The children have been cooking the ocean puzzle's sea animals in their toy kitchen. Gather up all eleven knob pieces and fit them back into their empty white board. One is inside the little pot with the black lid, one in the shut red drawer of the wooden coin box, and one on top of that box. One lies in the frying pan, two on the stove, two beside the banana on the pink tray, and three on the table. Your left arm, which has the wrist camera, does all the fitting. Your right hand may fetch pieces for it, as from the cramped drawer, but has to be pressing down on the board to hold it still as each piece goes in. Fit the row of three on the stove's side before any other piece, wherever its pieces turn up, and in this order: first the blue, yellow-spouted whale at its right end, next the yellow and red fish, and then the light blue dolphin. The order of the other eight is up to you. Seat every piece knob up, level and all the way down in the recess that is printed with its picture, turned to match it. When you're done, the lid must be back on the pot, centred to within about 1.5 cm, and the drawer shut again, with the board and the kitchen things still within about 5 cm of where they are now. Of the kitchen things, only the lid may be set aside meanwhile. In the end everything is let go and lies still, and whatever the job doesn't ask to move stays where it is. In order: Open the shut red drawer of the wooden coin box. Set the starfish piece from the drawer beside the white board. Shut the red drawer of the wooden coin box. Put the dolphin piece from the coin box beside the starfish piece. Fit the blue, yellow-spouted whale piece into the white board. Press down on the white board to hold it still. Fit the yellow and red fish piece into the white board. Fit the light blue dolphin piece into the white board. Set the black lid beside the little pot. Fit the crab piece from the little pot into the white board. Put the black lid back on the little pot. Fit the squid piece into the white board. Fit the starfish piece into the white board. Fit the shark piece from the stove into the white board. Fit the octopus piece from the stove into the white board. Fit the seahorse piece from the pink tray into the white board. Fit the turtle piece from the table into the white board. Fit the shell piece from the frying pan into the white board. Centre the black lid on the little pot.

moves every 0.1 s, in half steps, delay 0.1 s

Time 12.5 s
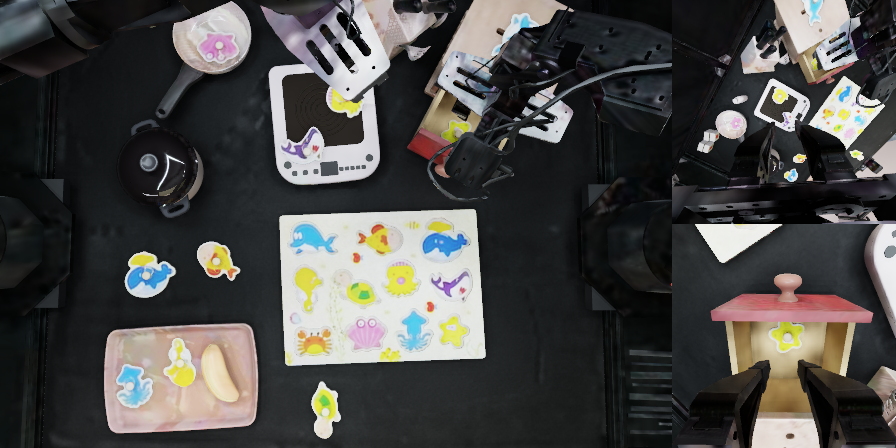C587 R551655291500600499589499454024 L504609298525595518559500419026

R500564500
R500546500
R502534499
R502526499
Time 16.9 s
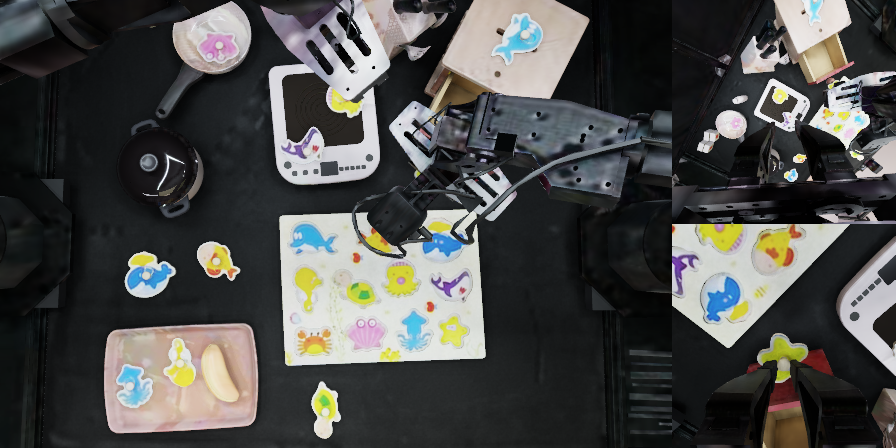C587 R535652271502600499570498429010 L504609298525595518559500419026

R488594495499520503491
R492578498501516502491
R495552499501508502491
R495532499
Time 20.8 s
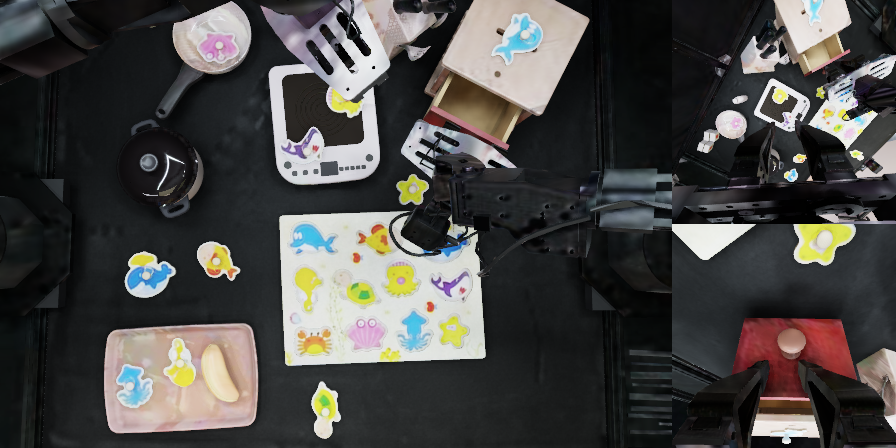C587 R551653288525587543588498453025 L504609298525595518559500419026

R522488554
R518486547
R516488544
R512488537
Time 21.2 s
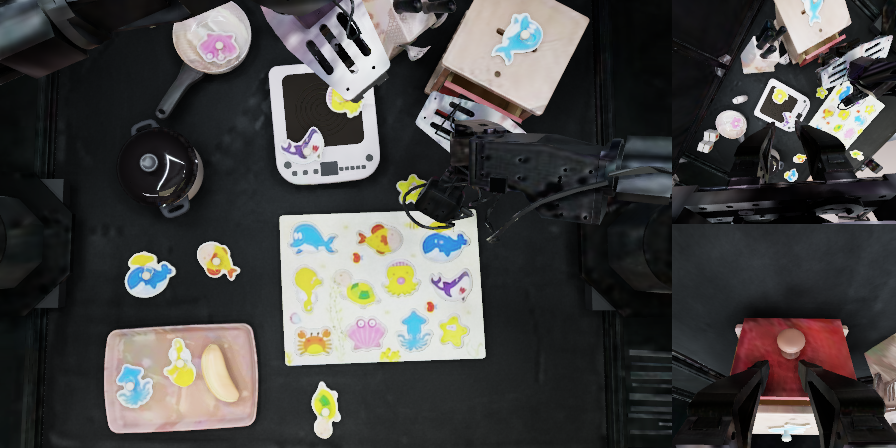C587 R555653295525587543588498453025 L504609298525595518559500419026

R509488532
R506488522
R504488519
R501488513
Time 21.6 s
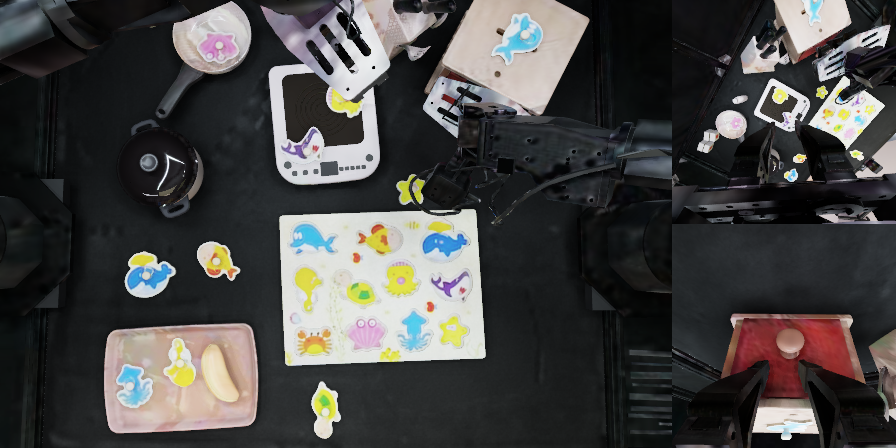C587 R556653299525587543588498453025 L504609298525595518559500419026

R499488510
R499488510
R499488510
R501490509
R501492509
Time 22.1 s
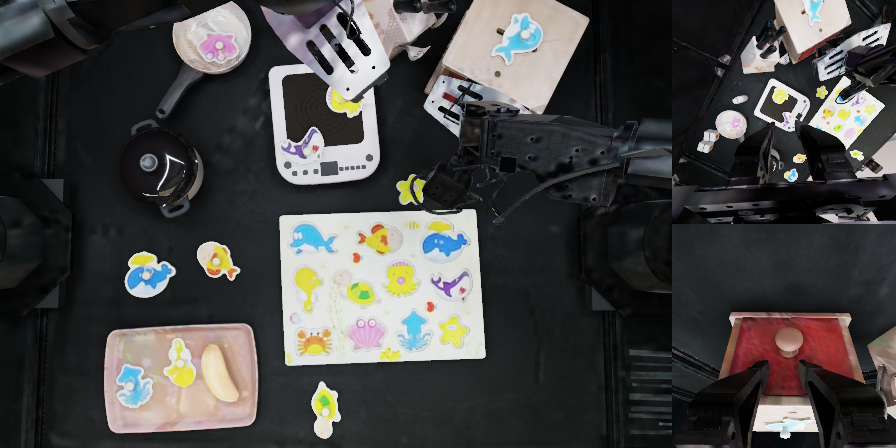C587 R556652299524587543588499453025 L504609298525595518559500419026

R500494507
R501496506
R500498504
R500498504
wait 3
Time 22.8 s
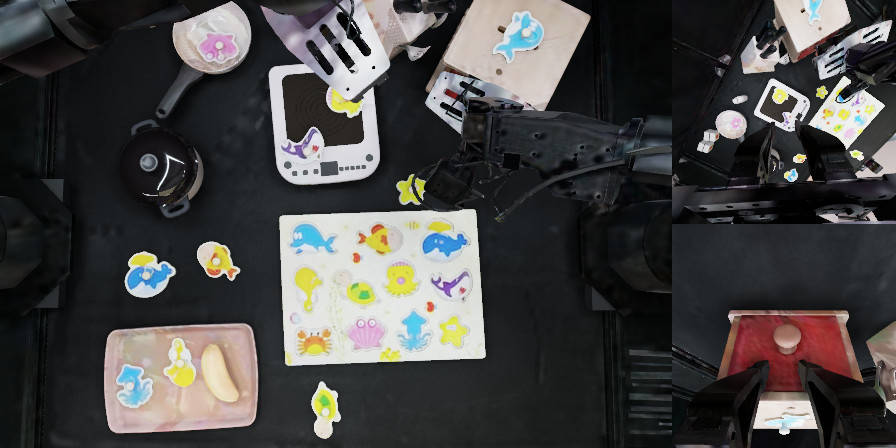C587 R556652300524587544588499453025 L504609298525595518559500419026

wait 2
R497488495
R493478488
R498464485495500503500
R501452486488498507500
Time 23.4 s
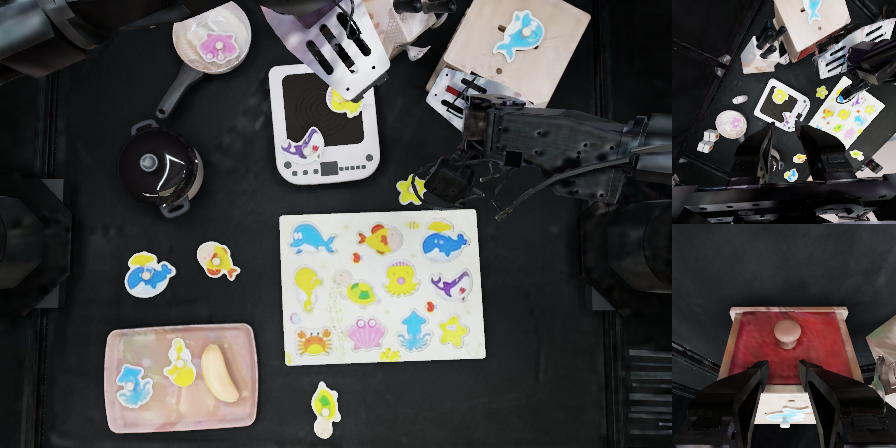C587 R556648300524587543588499452025 L504609298525595518559500419026

R523446500468498516500
R543444514452498525500
R554446529448504530500
R549454525448504530500
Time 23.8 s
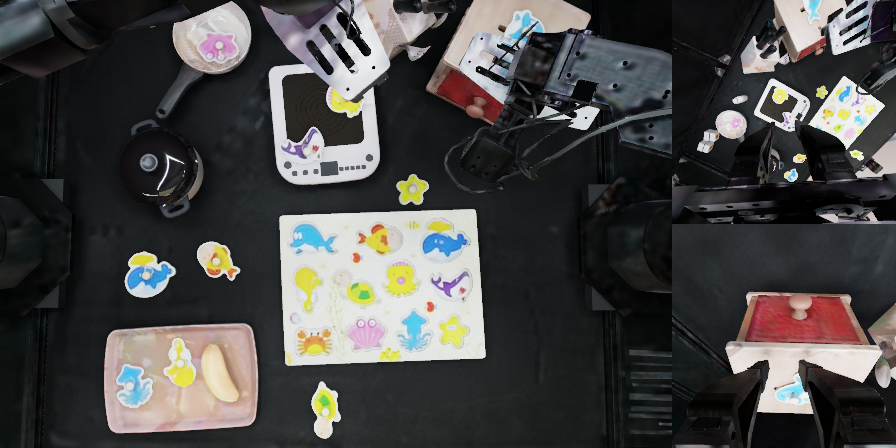C587 R564638304514596522589498454025 L504609298525595518559500419026

R533472513457502525500
R523482508466500522500
R506500499478500515500
R496512493487498510500
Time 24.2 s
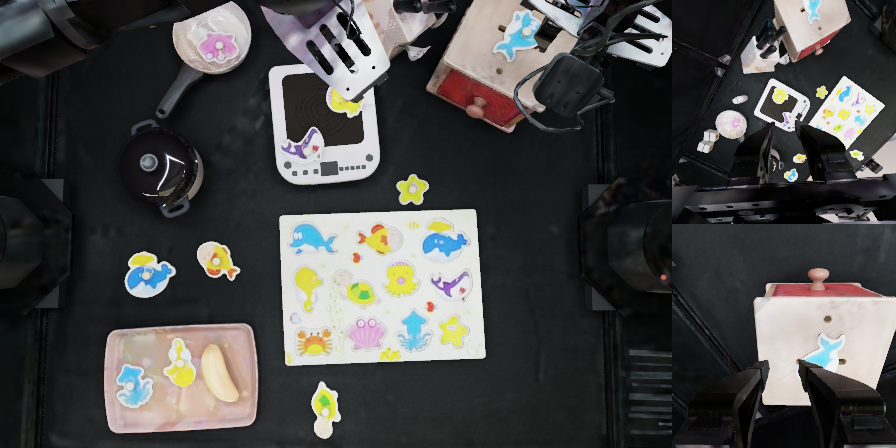C587 R573635308503600502588498452025 L504609298525595518559500419026

R487512489494496506500
R483512487495496503500
R485512486494496501500
R487512485494496501500
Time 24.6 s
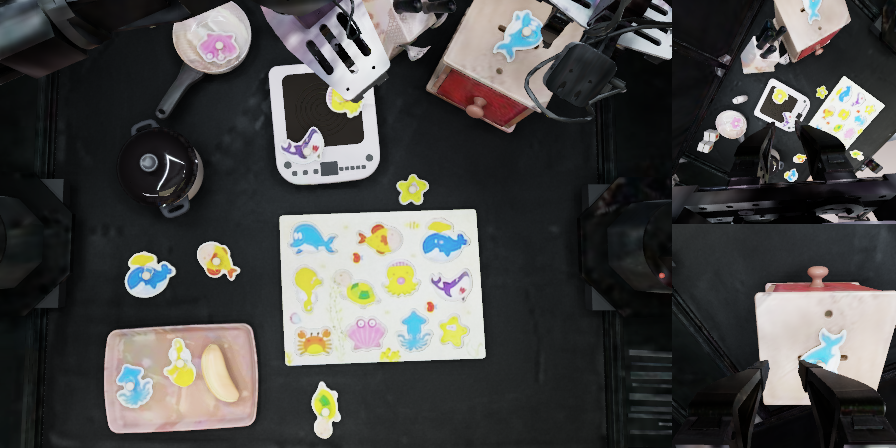C587 R572635309501600501588500452025 L504609298525595518559500419026

R485512486494496501500
R487512485494496501500
R488510486
R491506489
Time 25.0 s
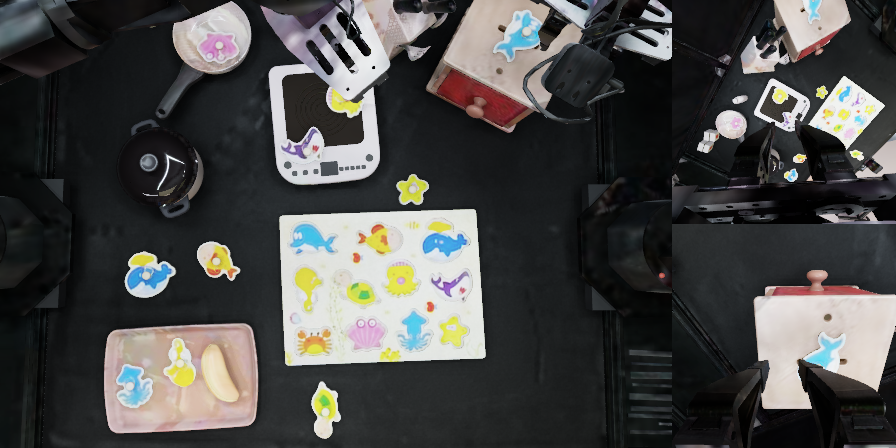C587 R571635308500600499588499453025 L504609298525595518559500419026

R494504494
R498502497
hold
hold
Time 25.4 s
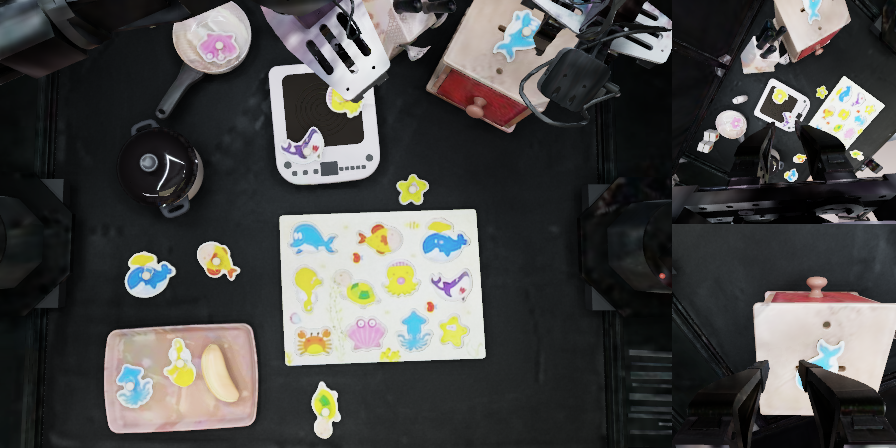C587 R571636307500600499589499454025 L504609298525595518559500419026

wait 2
R497500506
R493500516
R484498537
R477498552
R478500559
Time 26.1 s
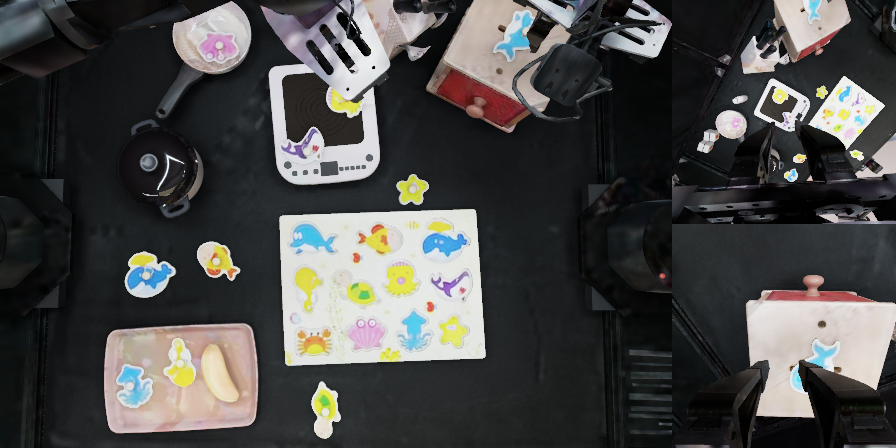C587 R568637311501600498589498455025 L504609298525595518559500419026

R482506557
R487506542
R493506527
R496506516
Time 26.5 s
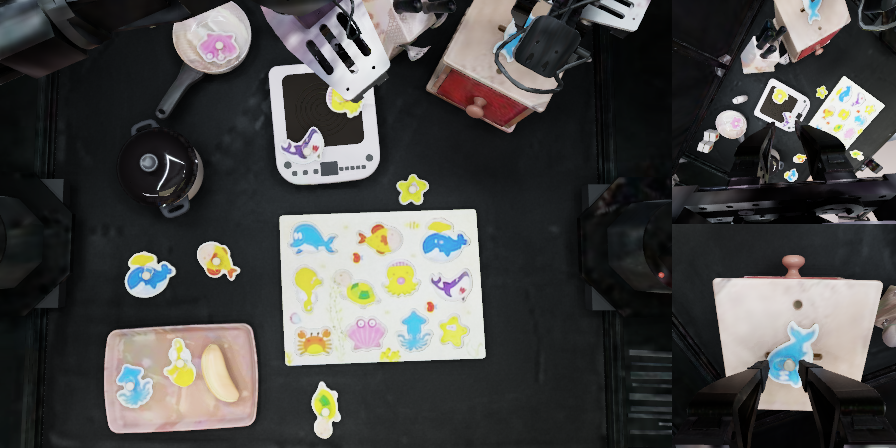C587 R566640317501600497589498455025 L504609298525595518559500419026

R498508513
R501510509
R504512507
R503510505
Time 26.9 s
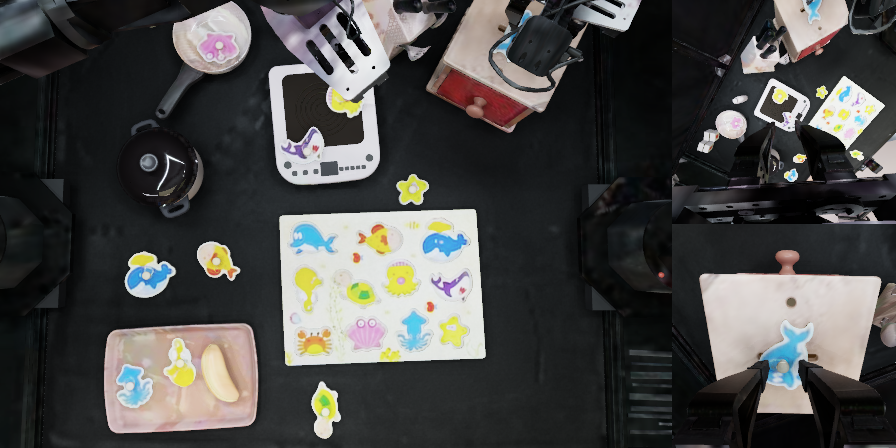C587 R565642318501600498589499455025 L504609298525595518559500419026

R503506505
R505502504
R506500503
R506500503
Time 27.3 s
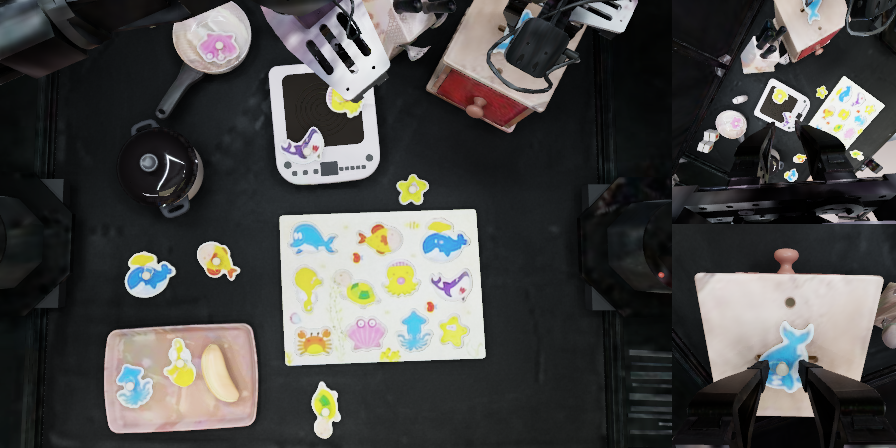C587 R565642318500600498589499454025 L504609298525595518559500419026

R506500503
R505500501
R505500504
R504498502
R504500502
R504500502502502499475
R504498502502502499475
R503500501500502500486
R502500499500502500490
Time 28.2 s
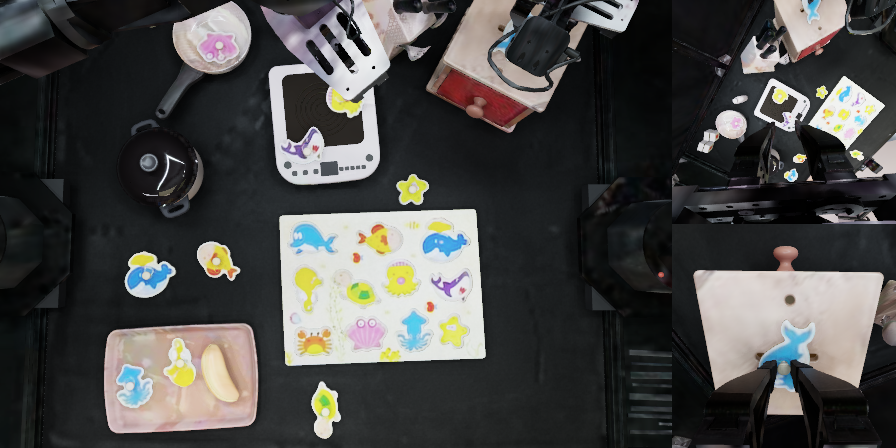C587 R565642318500600499589500454011 L504609298525595518559500419026

R503500501500502500490
R503500501500500500490
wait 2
R503498501
hold
R503486501
R501474502
R499454498
R492434498503496501490
R467434480504492502490
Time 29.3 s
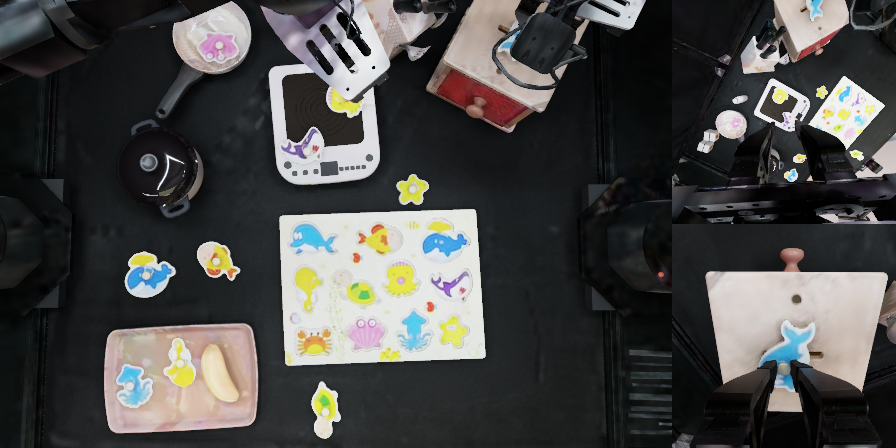C587 R567637317502600497589497454011 L504609298525595518559500419026

R448444458505490504490
R418460430505486504490
R401470412505484504490
R400486410505482504490
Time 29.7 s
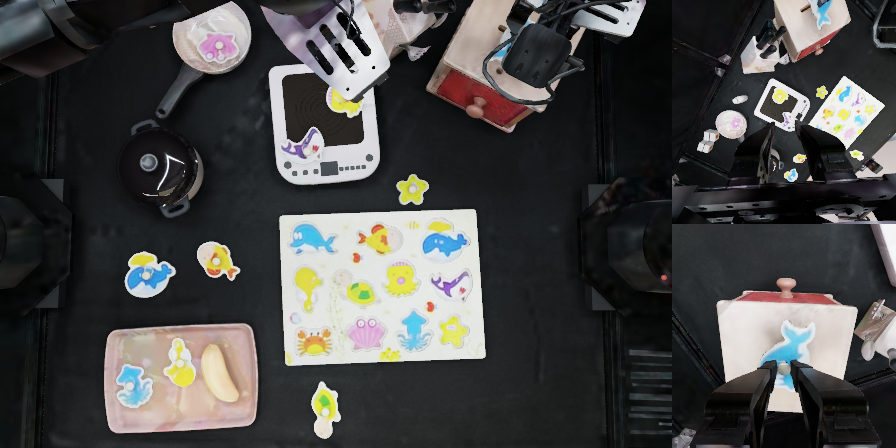C587 R557634308503600497591497459011 L504609298525595518559500419026

R407494415503482505490
R424526433503484505490
R437556446502486503490
R458594464501484502490
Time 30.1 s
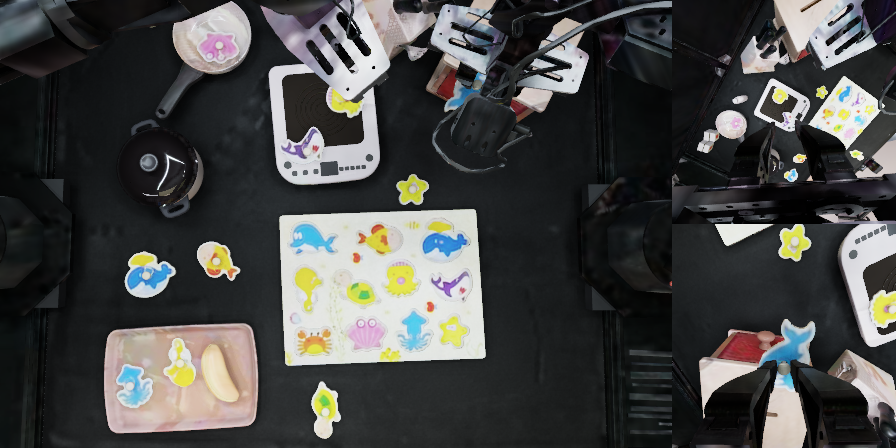C587 R544638295501600499595498468011 L504609298525595518559500419026

R475618477500484500490
R487618489501486502490
R492608493501486502490
R493586495501490502490
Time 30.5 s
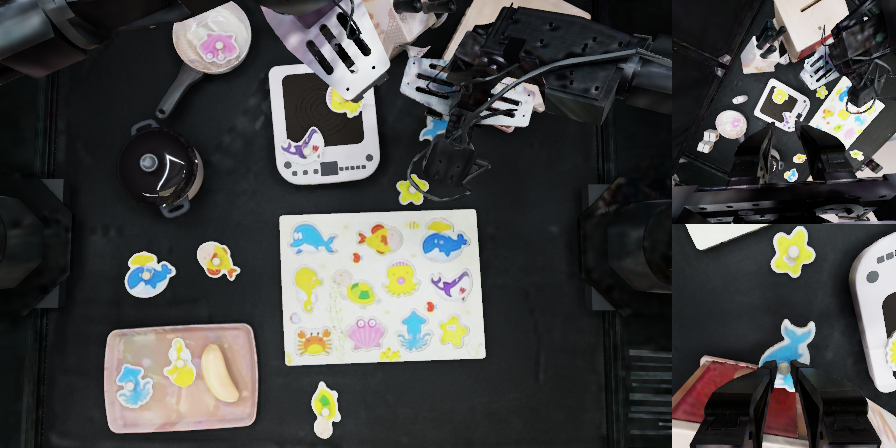C587 R542658293501600499597498474011 L504609298525595518559500419026

R494570494501492502490
R493546495501494502490
R493530495
R494516494
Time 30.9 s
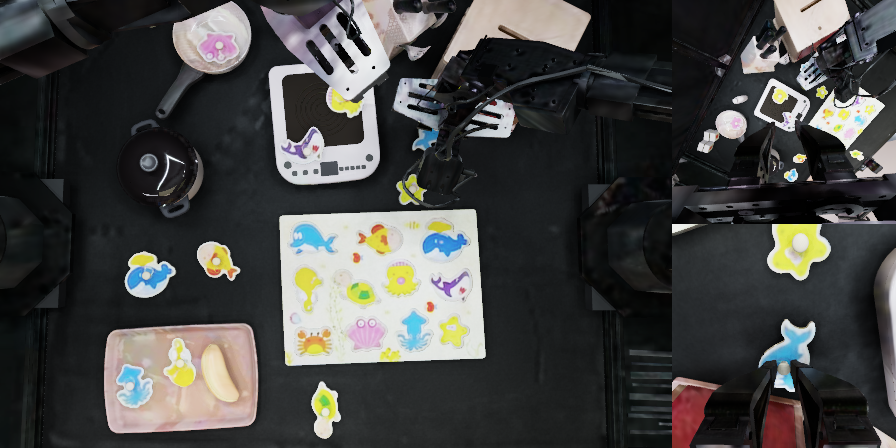C587 R542668293501600499597499476011 L504609298525595518559500419026

R494510494
R494506494
R493504495
R493504495
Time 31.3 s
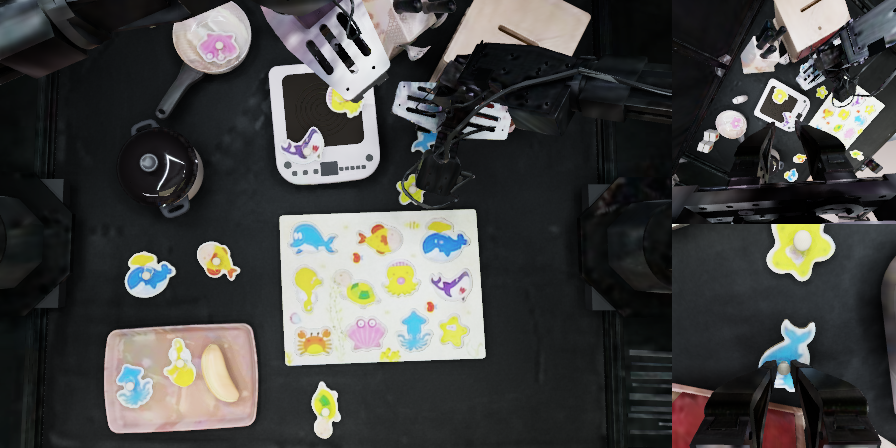C587 R542670293501600499597499476011 L504609298525595518559500419026

R494504494
R494504494
R494504494
R496504493
R496504493
R496504493
R494502494
R494502494
R496504493
R496502493500496500514 L496494498500502500508
R496500493500496500513 L492488493500502500508
R496486493500496500510 L475500480499506498505
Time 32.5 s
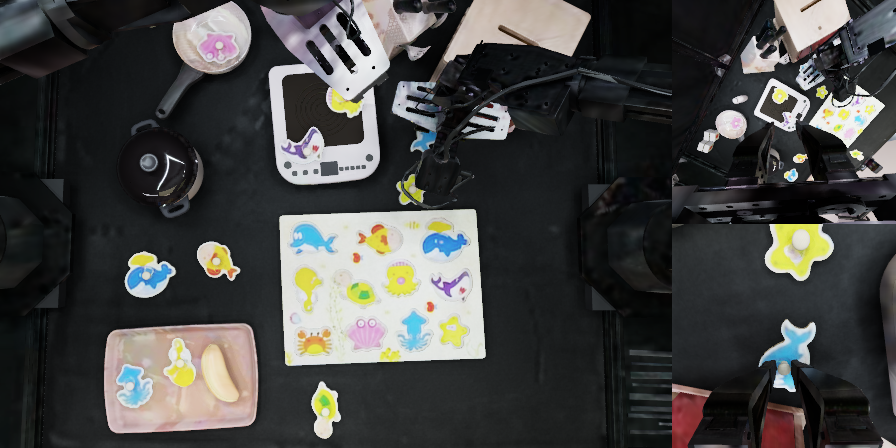C587 R542670293501600499597499476021 L503608297525595518559500419033

R495472491 L458510467499508498500
R496452481503500505500 L437530444500514496500
R493434472507502512500 L421546430500518496500
R497438439511504519500 L410560420500522496500
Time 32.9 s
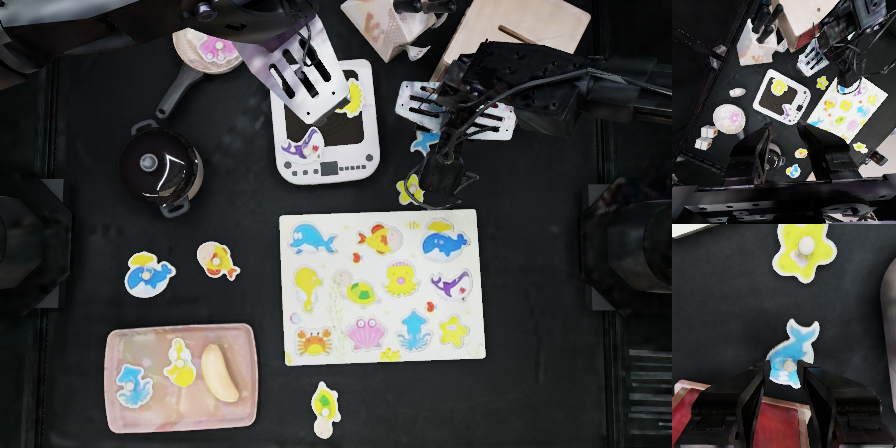C587 R543665291500600500597500475022 L493612290528595516554499416033

R505450409513506523500 L405568416500524496500
R511464376518508531500 L401574416501526495500
R514474356519510537500 L403576415500528493500
R517480345522510543500 L401580416500528493500
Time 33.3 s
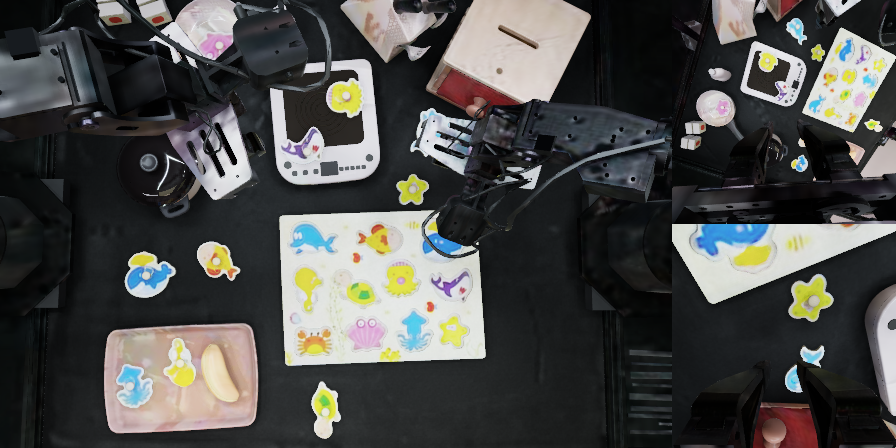C587 R546659273486598511593517467022 L477623276534593513541498409033

R520486343522510545500 L401580416501526495500
R522492342522506545500 L402582418501526495500
R521494345522504545500 L402582418501526495500
R522496346521502544500 L401584421502526496500
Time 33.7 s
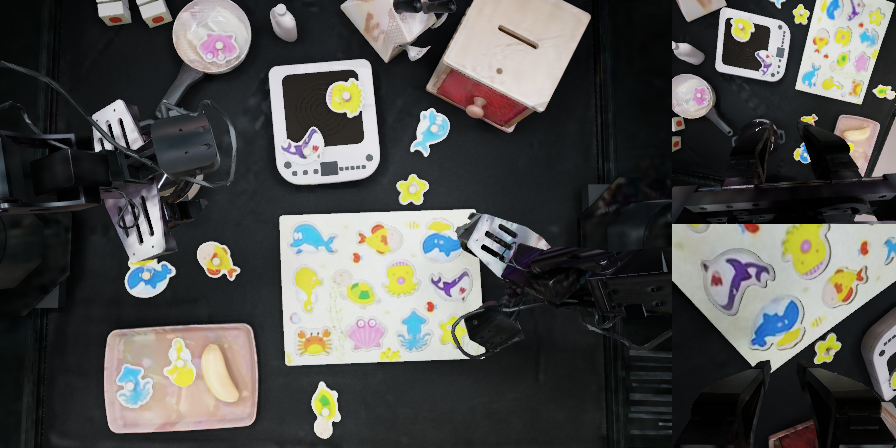C587 R551658246463589526579545458022 L460634262542590509527497404033

R521496352522502543500 L400586419502526496500
R521500368518500536500 L404586422502524496500
R515498378514500531500 L406586425505522497500
R508506405510500525500 L416580435506520499500
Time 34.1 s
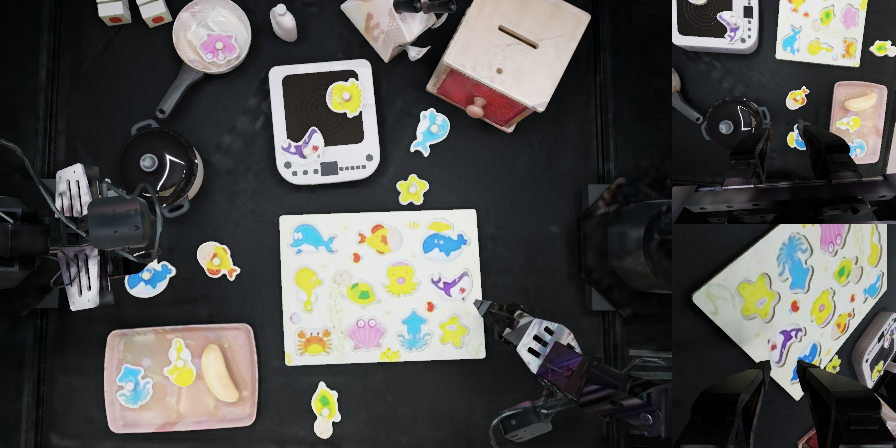C587 R556658224446576537565565461022 L444646248548588504515496401033

R506512423507500519500 L426574444507520500500
R501516449503500512500 L444568463506516503500
R499516466502500508500 L460562475507514505500
R497508479 L475552489507508505500
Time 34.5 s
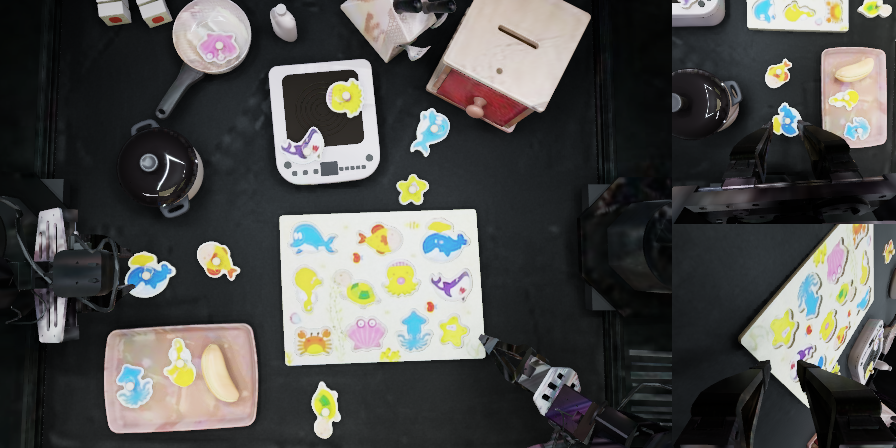C587 R557662215441570540560571463022 L435655239551586500507496400033

R497502483 L484544496508506507500
R496496486 L487532501507504508500
R496496486 L487524505507502508500
R496494486 L488520507505502509500
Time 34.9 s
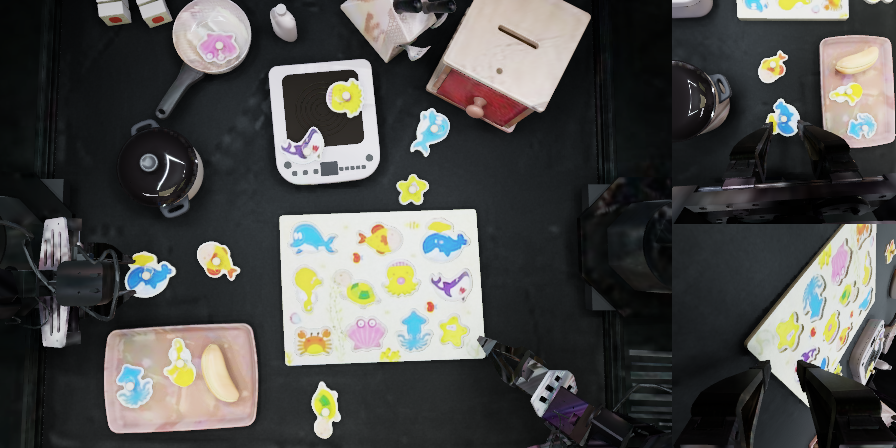C587 R557662215441570541559572463022 L434658238552585500505497400033

R496494486 L487520505505502509500
R498496489 L488520507505500509500
R499498494 L486520508505500509500
L490514506504500507500
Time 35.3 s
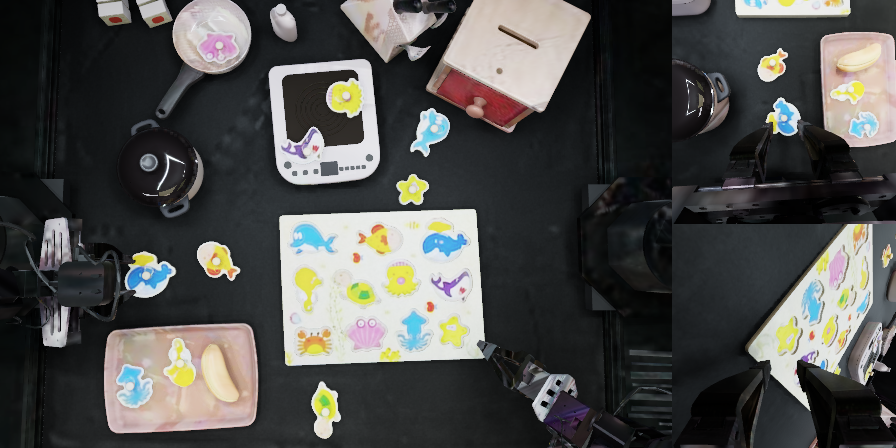C587 R557662214440569540559572463022 L433660238550586501505498400033

L495508503
L498504501
hold
hold
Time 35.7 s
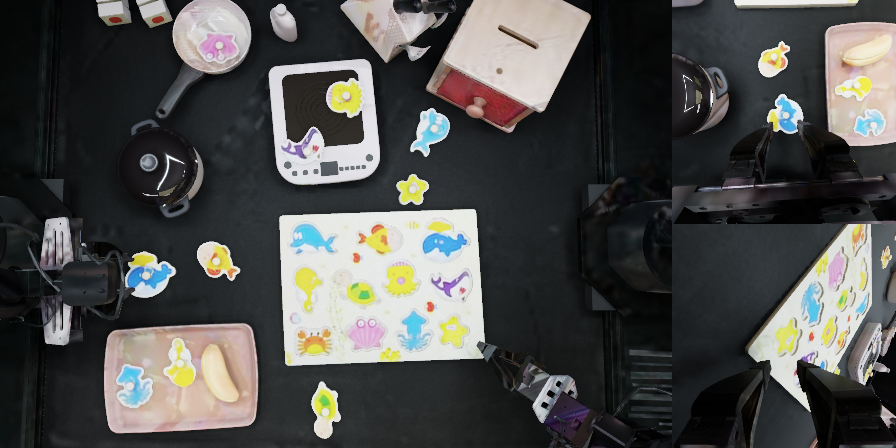C587 R557662213440569540559572463022 L432661238549587502505499400033

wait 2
L503506501
L507512500
L510520501
L512524505
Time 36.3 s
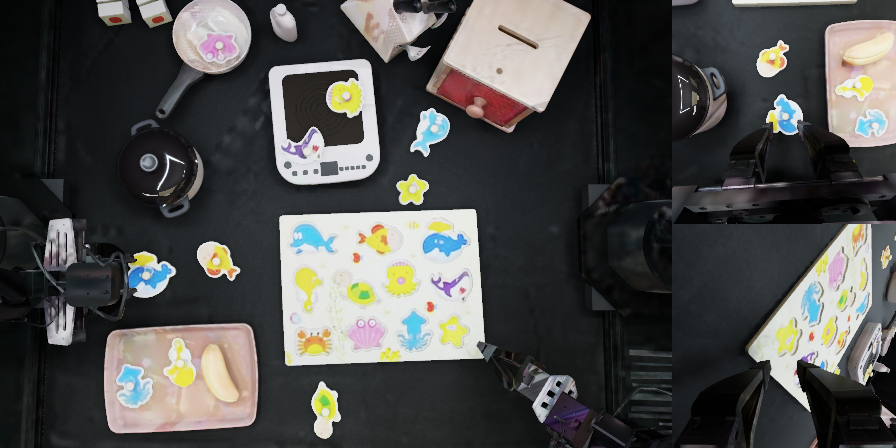C587 R557662213440569540559572463022 L433663238549587502504499400033

L511524503
L509522504
L508516502
L506512503
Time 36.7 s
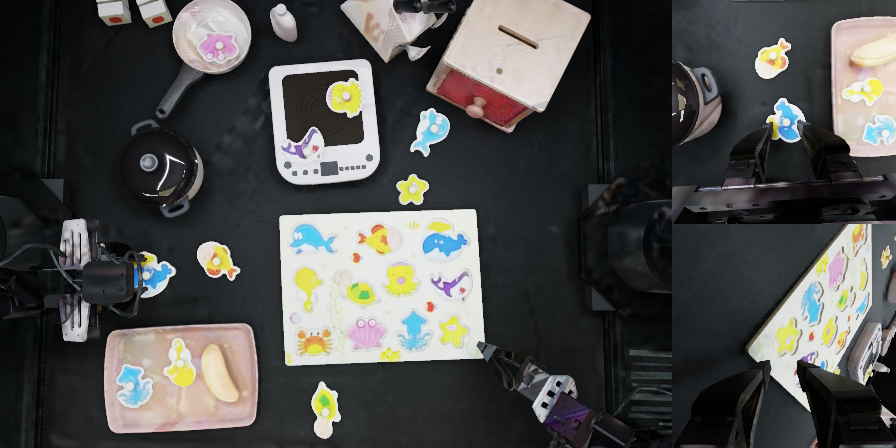C587 R557662213440569540559572463022 L435667238549587502505499400033

L505508501
L504506502
L502502503
hold
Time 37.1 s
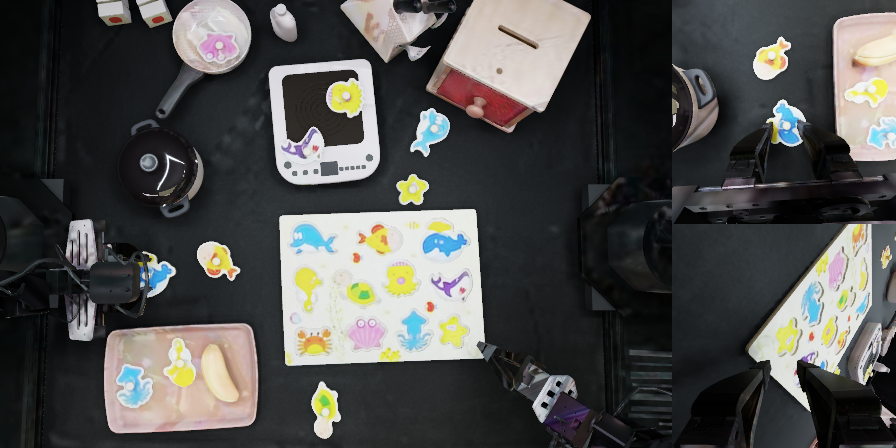C587 R557662213440569540559572463022 L436668238548587502504500400033

hold
hold
hold
hold
hold
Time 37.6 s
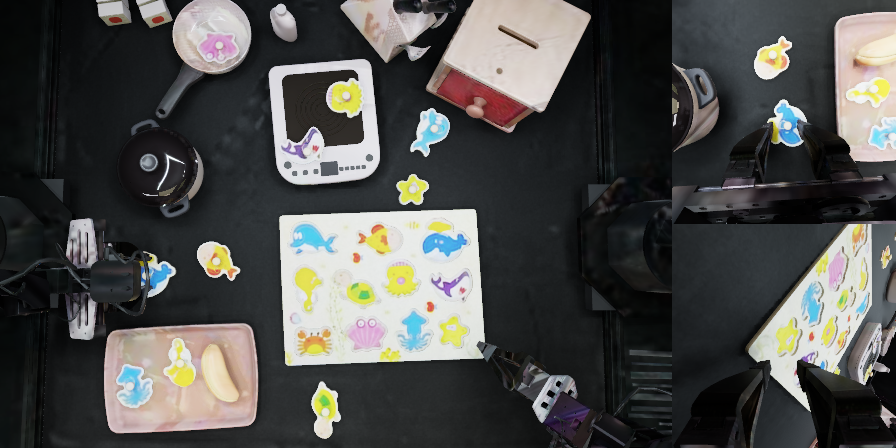C587 R557662213440569540559572463022 L436668239548588502504500400033

hold
hold
hold
hold
L500500500500500500467
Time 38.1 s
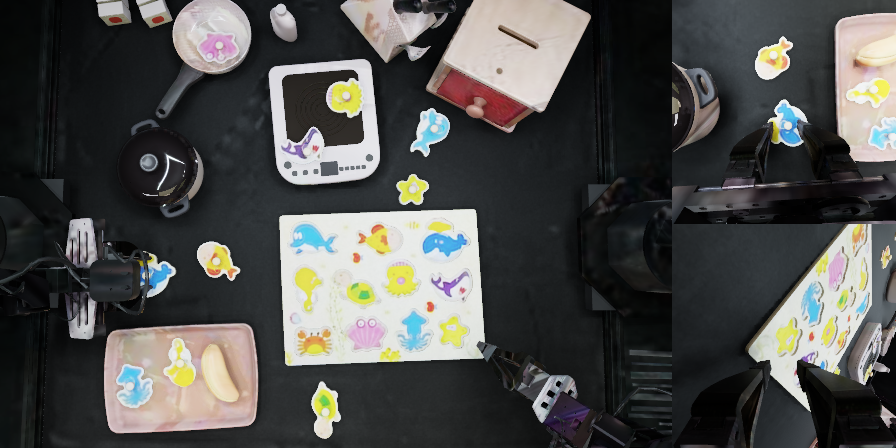C587 R557662213440569540559572463022 L436668239549587502505500400033

L500500500500500500467
L500500500500500500480
L500500500500500500491
L500500500500500500491
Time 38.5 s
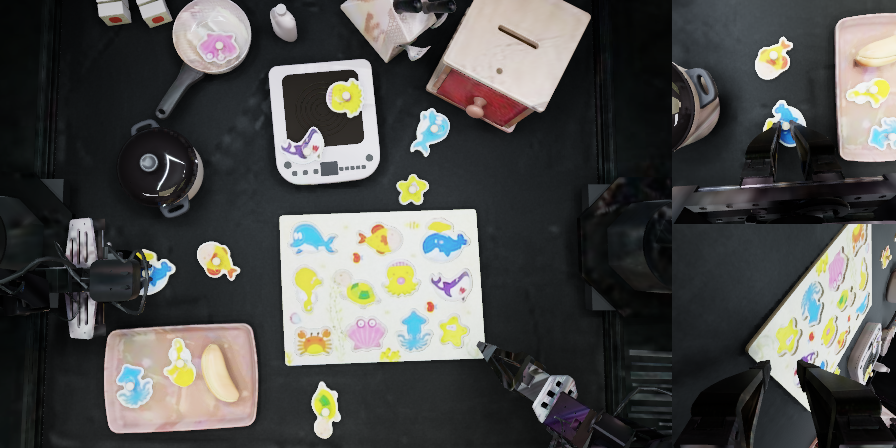C587 R557662213440569540559572463022 L436668239549587502505500400010

L500500500500500500491
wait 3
L500498500
L503486501
L504474500
L519454501498498501491
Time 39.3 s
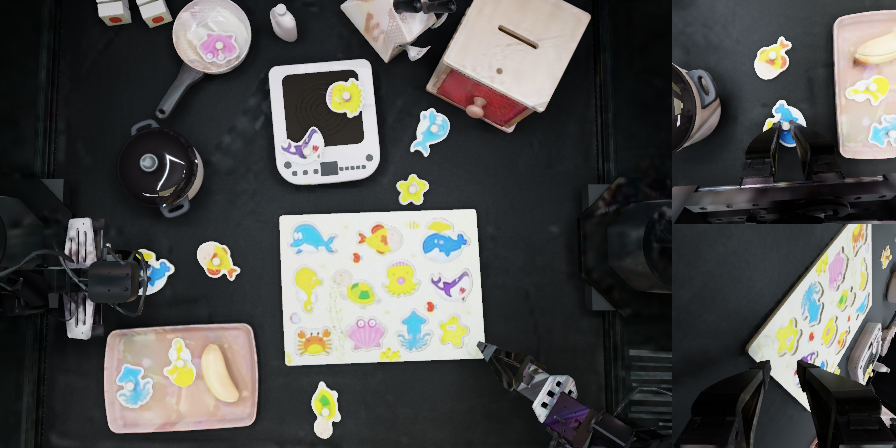C587 R557662213440569540559572463022 L435667239548588502502501400010

L536436498
L563440501497496502491
L583450503495496503491
L616464509498498504491
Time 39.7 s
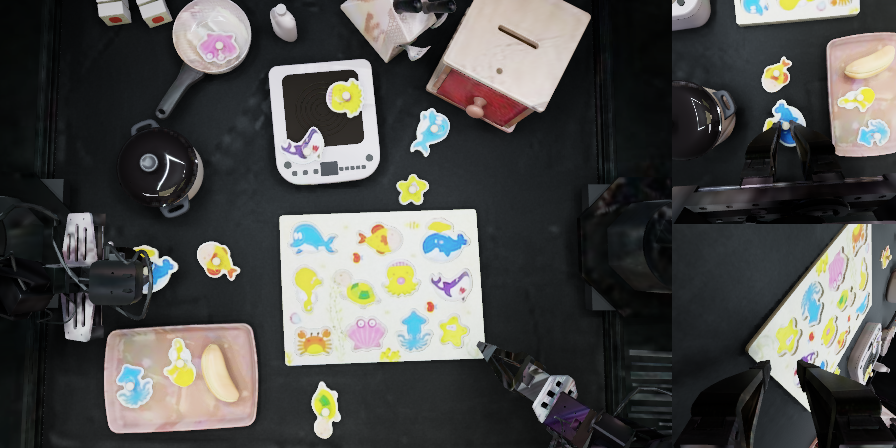C587 R557662213440569540559572463022 L443658240546589502501502400010

L639470512498500504491
L653478513499502505491
L658482513499502505491
L659486515499502505491
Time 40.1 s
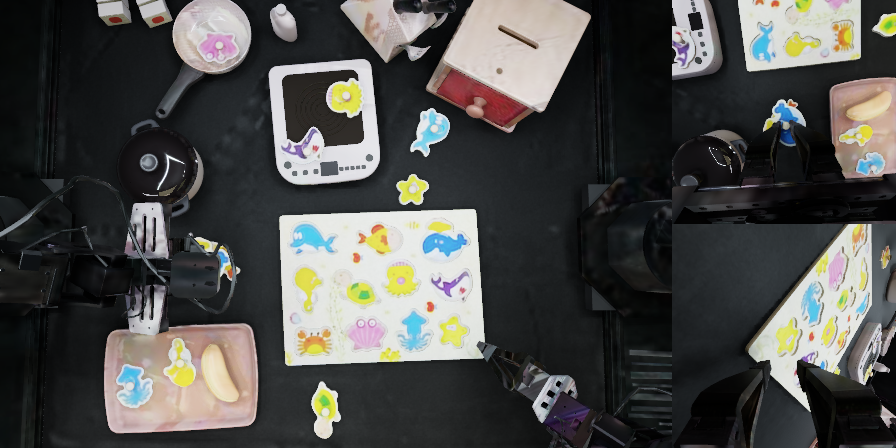C587 R557662213440569540559572463022 L466655244541591503498504400010

L659486515499504505491
L660486516500504504491
L661486518499504503491
L661486515499506503491
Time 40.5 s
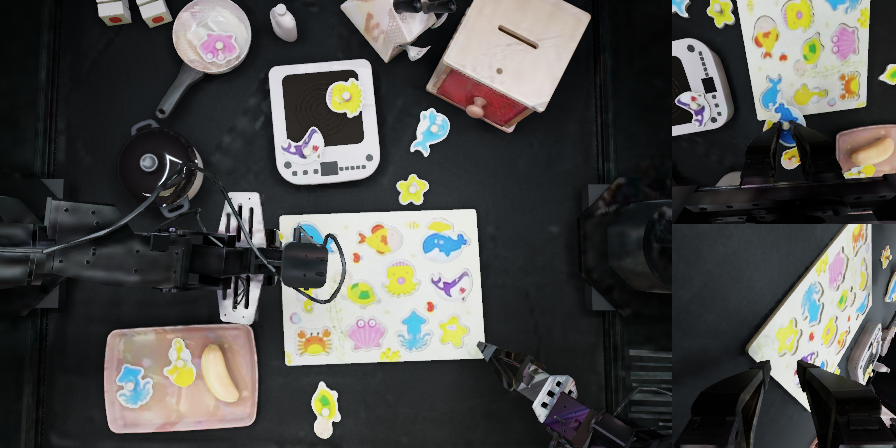C587 R557662213440569540559572463022 L491656247535594502495504400010

L660484516499506503491
L661482518501506502491
L661482518501504502491
L652480516500504500491
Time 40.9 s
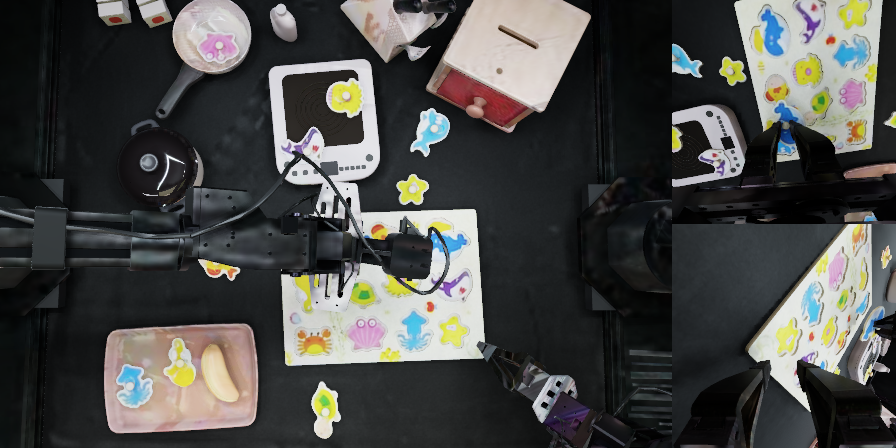C587 R557662213440569540559572463022 L517658250529596501491504401010

L642478515500504500491
L623478512
L605478511500504496491
L578486508500504493491
